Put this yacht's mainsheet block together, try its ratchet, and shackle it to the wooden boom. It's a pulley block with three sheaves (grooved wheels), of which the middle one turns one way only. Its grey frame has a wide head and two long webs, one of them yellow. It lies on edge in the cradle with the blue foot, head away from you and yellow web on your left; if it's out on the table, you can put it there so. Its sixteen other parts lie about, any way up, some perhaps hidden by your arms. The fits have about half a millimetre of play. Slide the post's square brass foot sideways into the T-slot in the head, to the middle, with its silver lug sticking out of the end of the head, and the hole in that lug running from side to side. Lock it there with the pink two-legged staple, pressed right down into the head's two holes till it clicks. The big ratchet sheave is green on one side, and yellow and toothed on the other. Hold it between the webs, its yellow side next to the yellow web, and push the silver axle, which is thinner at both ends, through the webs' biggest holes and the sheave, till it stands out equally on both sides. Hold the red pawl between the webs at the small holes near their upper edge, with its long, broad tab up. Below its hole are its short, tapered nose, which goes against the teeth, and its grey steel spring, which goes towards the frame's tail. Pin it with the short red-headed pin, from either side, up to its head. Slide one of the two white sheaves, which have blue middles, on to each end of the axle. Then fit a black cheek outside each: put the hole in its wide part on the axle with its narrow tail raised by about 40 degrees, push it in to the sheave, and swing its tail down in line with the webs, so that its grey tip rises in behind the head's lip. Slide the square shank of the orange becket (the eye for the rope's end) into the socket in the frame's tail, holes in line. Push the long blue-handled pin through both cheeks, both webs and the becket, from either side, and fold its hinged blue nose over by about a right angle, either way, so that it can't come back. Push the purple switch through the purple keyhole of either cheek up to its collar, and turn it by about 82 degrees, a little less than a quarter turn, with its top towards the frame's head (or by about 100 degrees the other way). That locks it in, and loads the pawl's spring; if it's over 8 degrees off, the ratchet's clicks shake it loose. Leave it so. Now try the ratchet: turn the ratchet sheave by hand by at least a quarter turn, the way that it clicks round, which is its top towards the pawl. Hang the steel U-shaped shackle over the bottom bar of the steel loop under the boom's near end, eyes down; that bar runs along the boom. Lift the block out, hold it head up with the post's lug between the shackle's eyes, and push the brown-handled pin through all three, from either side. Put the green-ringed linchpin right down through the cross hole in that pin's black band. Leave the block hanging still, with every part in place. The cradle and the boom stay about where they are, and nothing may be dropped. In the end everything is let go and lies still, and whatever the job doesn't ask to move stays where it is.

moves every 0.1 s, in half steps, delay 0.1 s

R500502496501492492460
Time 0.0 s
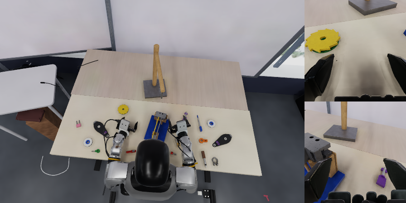C561 R539738357483526595597490520082e551737268 L472756362531534589594504465082e452738275

R499504492501484482460
R499506486504472468466
R499506482505464458485
R498508478506454449495
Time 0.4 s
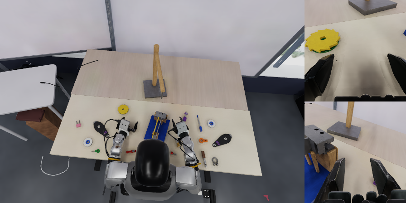C561 R539739355475528593592477532037e556735267 L472756362531534589594504465082e452738275

R498508476506450443500
R498510474506448441500
R498510474506450441500
R500512474506450441500
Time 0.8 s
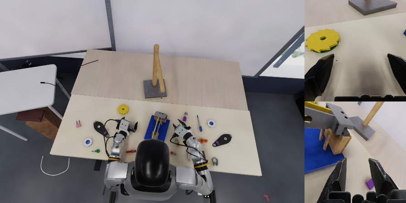C561 R539741351458537583565448556034e567728266 L472756362531534589594504465082e452738275

R502510474508448441500
R504508476508450443500
R504506478508452445500
R505506480506454447500
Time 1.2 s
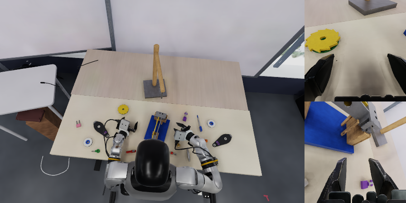C561 R539743346449551569522430568034e574720268 L472756362531534589594504465082e452738275

R507506481506456449500
R509508481504460452500
R511508481505462454500
R511506483507464455500
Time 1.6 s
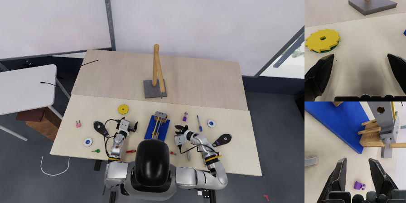C561 R538745342449565556481428566034e578714272 L472756362531534589594504465082e452738275

R511506485507464457500
R509504487507464455500
R509504487505464456500
R509504485505462454500
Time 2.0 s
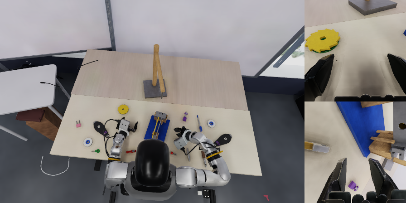C561 R539746338456576547448435555034e580709275 L472756362531534589594504465082e452738275

R511506483506460451500
R511506481506458449500
R511506479508456445500
R511506479508452443500
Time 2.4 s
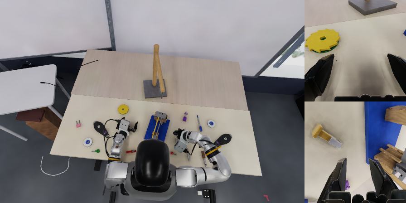C561 R539748334468586539419454535034e580707280 L472756362531534589594504465082e452738275

R513508479508450439500
R513508481506454443500
R511506481506460449500
R511504487505470462500
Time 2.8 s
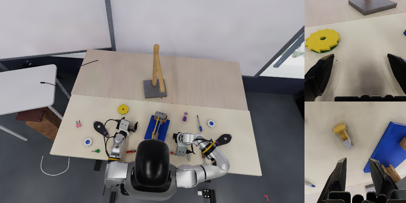C561 R540749330487593536401484506034e579705285 L472756362531534589594504465082e452738275

R510502493504478472500
R508498499503490484500
R506496504504496494500e502488506
R505494508e502488502
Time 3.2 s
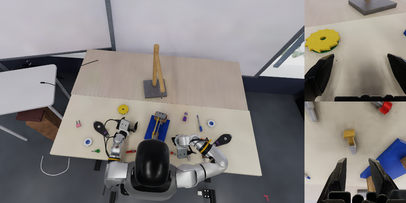C561 R540750328497594535400500492034e578705288 L472756362531534589594504465082e452738275

R505494510
R503494510
R503494510
R503494510
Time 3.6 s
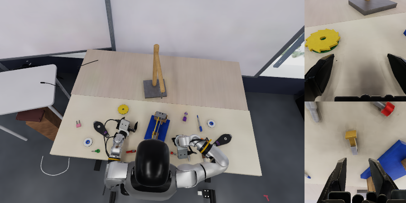C561 R540750328497593535400500491034e578704288 L472756362531534589594504465082e452738275

R505496508
R502496506
R502498504
hold
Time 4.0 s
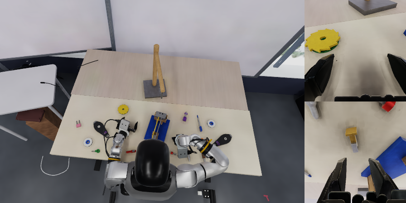C561 R541749329497593537400500492034e578704288 L472756362531534589594504465082e452738275

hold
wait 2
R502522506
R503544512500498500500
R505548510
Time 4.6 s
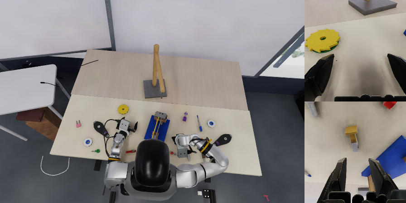C561 R541751330497593537400499492034e578705288 L472756362531534589594504465082e452738275

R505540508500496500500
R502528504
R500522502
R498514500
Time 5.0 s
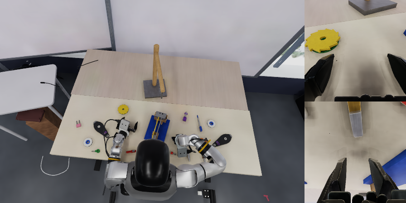C561 R542757332496593538400499491034e577708288 L472756362531534589594504465082e452738275

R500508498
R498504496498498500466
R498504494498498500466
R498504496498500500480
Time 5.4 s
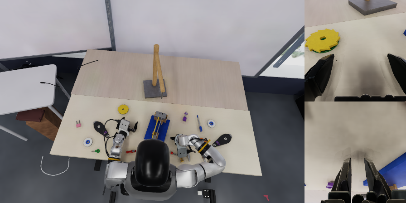C561 R541758332496593538400499491010e577709288 L472756362531534589594504465082e452738275

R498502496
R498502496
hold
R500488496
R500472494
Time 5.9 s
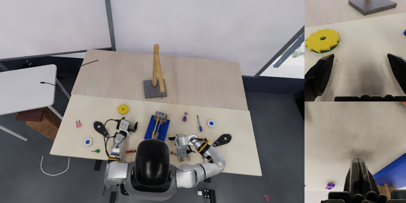C561 R541758332496593537400499491000e577709288 L472756362531534589594504465082e452738275

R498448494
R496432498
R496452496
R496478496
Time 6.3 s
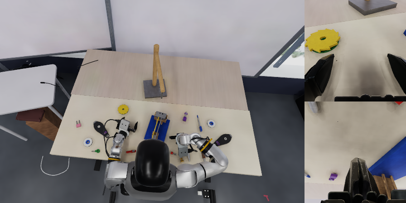C561 R542750331496593537400500491000e578705288 L472756362531534589594504465082e452738275

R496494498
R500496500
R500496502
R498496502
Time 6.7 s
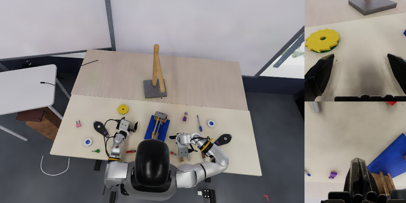C561 R541749330496593537400499491000e578704288 L472756362531534589594504465082e452738275

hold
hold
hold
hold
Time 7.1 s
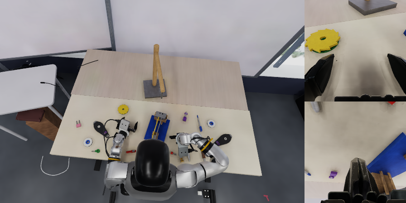C561 R541749331496593537400499491000e578704288 L472756362531534589594504465082e452738275

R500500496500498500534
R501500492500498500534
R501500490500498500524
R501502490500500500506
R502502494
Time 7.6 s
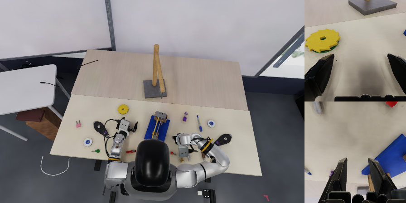C561 R541748330496593537400499490033e579703288 L472756362531534589594504465082e452738275

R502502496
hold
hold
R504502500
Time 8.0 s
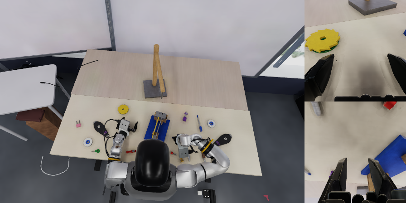C561 R541748329495593537400499490033e579703287 L472756362531534589594504465082e452738275

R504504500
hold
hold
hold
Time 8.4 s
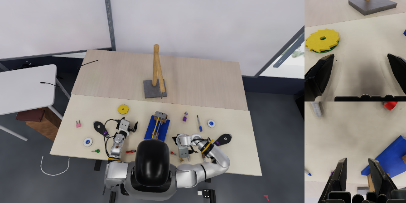C561 R541749329496593537400499490033e579703287 L472756362531534589594504465082e452738275

hold
R504500474498498498500
R508500447498494498500
R508498417500490498500
R505496405504486500500
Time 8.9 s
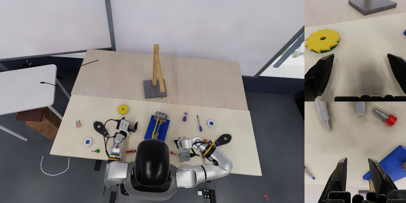C561 R544750322497594534401501490033e581700282 L472756362531534589594504465082e452738275

R498492422506486502500
R492488448508488503500
R486488479508492505500
R489492489506494504500e491462493
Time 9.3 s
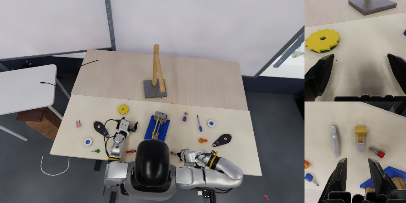C561 R546750307497594533401503485033e582686271 L472756362531534589594504465082e452738275

R488494499506496506500
R494496500
R495492510506498502500
R496496502
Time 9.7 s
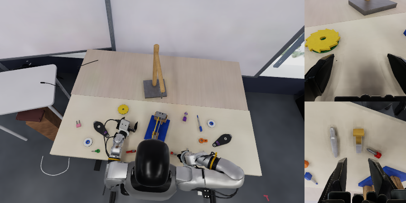C561 R545749307496593535401502483033e581682271 L472756362531534589594504465082e452738275

R498500494
R498502494
R498502496
R498502496
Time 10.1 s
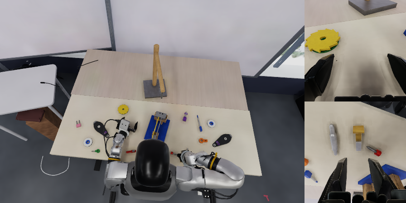C561 R545749307495593536401502483033e581682270 L472756362531534589594504465082e452738275

R498502494
hold
hold
hold
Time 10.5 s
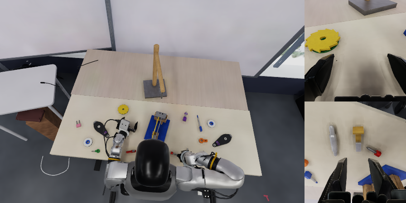C561 R545749307495593536401501483033e581684270 L472756362531534589594504465082e452738275

R496522504500496502500
R495544508500492504500
R502554506498492500500
R520554495491498493500
R516536503497500492500
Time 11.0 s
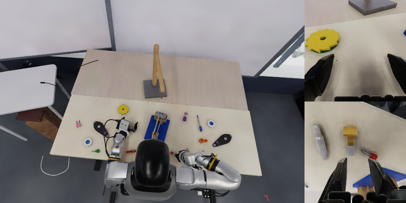C561 R542754308488592537402496479033e583694270 L472756362531534589594504465082e452738275

R515526507
R512516505
R512508505
R510504503500502498466
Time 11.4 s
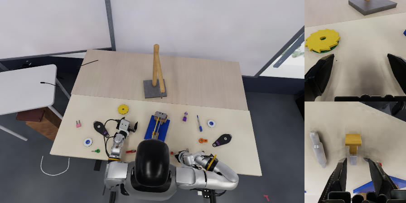C561 R543758309490593536402498478033e582699270 L472756362531534589594504465082e452738275

R510502503500502498466
R510502505500502498481
R508502505500504498491
R506502504500502498491
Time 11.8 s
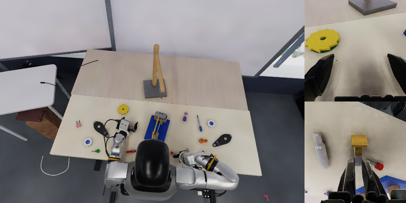C561 R544758309491593536402498479010e582698270 L472756362531534589594504465082e452738275

R504500502500502498491
R504488500
R502474496
R498450494
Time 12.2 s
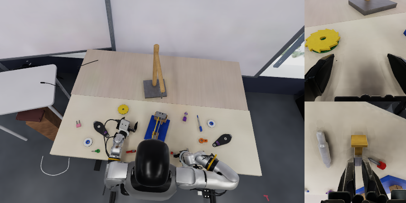C561 R545758309492593536402500479010e582696270 L472756362531534589594504465082e452738275

R492434495
R490450499e496444496
R482474505505498508491e500492494
R485488509505500508491
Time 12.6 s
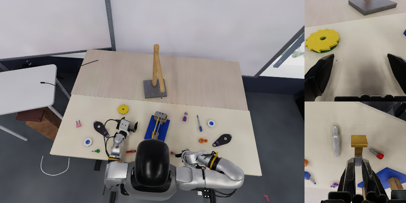C561 R545750308493594535402500480010e582684270 L472756362531534589594504465082e452738275

R502496504
hold
R500502496
hold
